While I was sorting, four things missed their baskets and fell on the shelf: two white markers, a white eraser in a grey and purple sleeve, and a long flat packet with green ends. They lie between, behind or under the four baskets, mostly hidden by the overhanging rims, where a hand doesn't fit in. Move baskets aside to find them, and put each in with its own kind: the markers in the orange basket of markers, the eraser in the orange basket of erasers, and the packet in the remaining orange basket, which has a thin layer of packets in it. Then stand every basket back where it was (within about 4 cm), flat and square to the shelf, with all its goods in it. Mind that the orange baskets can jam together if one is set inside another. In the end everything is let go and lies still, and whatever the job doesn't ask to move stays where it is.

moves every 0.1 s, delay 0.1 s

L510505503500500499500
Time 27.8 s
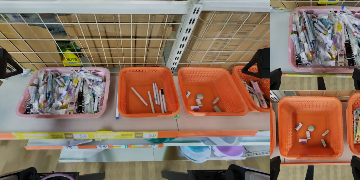C558 R589567307501589546600499500090 L411567306499588547600500502090

L521510506500500497500
L532515509501500496491
L536514511502498495491
L536513513503497494495
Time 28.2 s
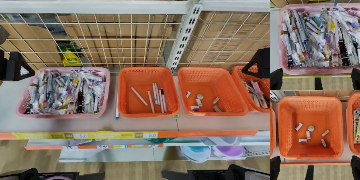C558 R589567307501589546600499500090 L420573308504590544600497498082

L525506511504495495500
L525507512504495495494
L529509513504495495494
L536513514503496495500
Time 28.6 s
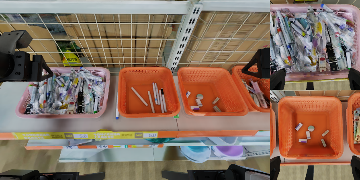C558 R589567307501589546600499500090 L429577310507589546600493498078

L527510512503496495500
L526511514503495495494
L528513515503495495494
L536516516502497495500
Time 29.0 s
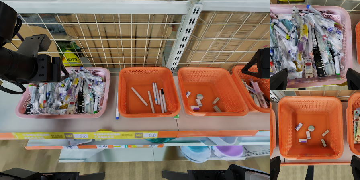C558 R589567307501589546600499500090 L440582313511588547599488498071

L528512514502497495500
L527511515502496495494
L530512515503496495494
L538516516502497495500
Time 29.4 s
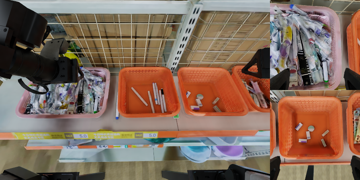C558 R589567307501589546600499500090 L451586316516587547599483498065

L529514513502497495500
L528512514502496495494
L530512515503496495494
L538515516503497494500
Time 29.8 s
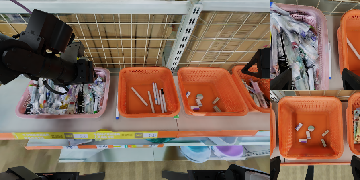C558 R589567307501589546600499500090 L461592319519586548598479498060

L529513513502497495500
L528512514502497495493
L531511515503497495493
L537514516502497494500
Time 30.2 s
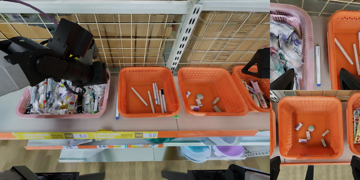C558 R589567307501589546600499500090 L471597322523585548597475498054

L531511514502497495500
L524510513502497496500
L519507513503497496500
L517508512503498497500
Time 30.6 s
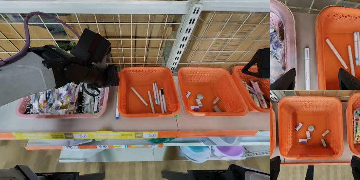C558 R589567307501589546600499500090 L479603324525585547596472499054

L514508510502498498500
L511508507
L508505505
L505505504
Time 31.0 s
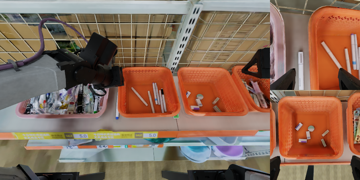C558 R589567307501589546600499500090 L483606326527584548595470499054

L502507503500498501500
L501511502
L500514501498499502500
L500514500498499502500
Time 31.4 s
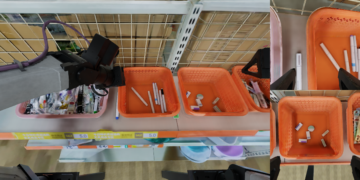C558 R589567307501589546600499500090 L484607327527584548595470500054

L500510500
L500507500
L500504500
L500504500
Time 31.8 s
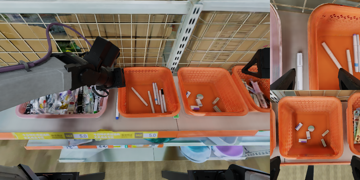C558 R589567307501589546600499500090 L484609327526584547596471500054

L500504500
L500504500
L500504500
L500504500
L500504500
L500504500
L500503500
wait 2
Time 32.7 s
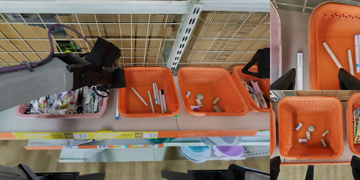C558 R589567307501589546600499500090 L484610327525585547596471501053

hold
L501503499
L502506498498500501500
L502513497496500502500
L502519497495500503500
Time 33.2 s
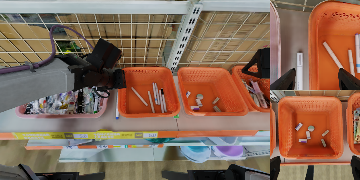C558 R589567307501589546600499500090 L484612326524585546596472501053

L502521496495500503493
L502519496495500503493
L501514497496500502500
L501512497497500502485
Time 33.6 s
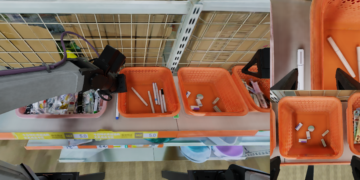C558 R589567307501589546600499500090 L485619325521589541597476502047

L502509497497500501485
L502508497497500501492
L502508497
L502506497
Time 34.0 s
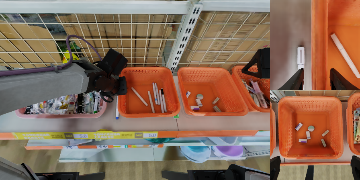C558 R589567307501589546600499500090 L485622324520590539597477503033

L502505497498500500493
L502507497497500501493
L501507497
L501504498
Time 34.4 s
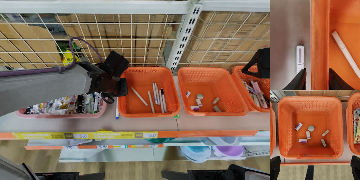C558 R589567307501589546600499500090 L486625323519591537598478504026

hold
L501498499
L501498499
L501498499
L501498500
L500498500
L500498500
L500498500
L500498500
L500498500
L500498500
L501498500
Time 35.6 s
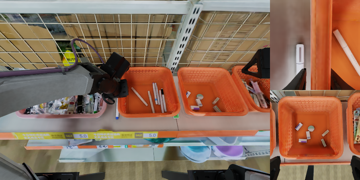C558 R589567307501589546600499500090 L486625323519591537598479504026

L501497500
L501498501
L501498501
L501498501
